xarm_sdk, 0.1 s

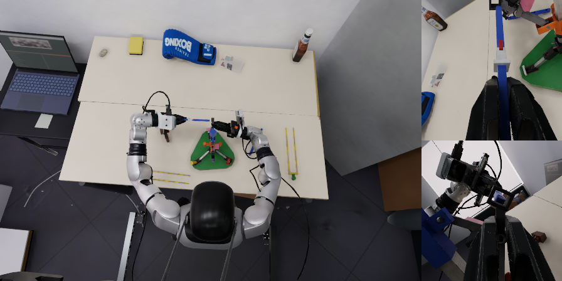R 368 10 196, 12 97 22, 83 3 -55, 8. L 375 133 210, 29 -84 -45, -86 -2 -51, 7. Camera -13 14 1079, 33 1 -94, 6 -100 1
right.set_servo_cartesian([367.9, 10.0, 195.5, -68.3, -53.4, -24.5])
right.set_gripper_position(79)
left.set_servo_cartesian([375.3, 132.8, 209.6, -131.7, -47.0, -128.1])
left.set_gripper_position(73)

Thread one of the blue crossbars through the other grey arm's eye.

right.set_servo_cartesian([367.9, 10.0, 195.5, -68.4, -53.4, -24.4])
right.set_gripper_position(0)
left.set_servo_cartesian([379.1, 128.1, 222.0, -129.2, -47.5, -130.0])
left.set_gripper_position(0)
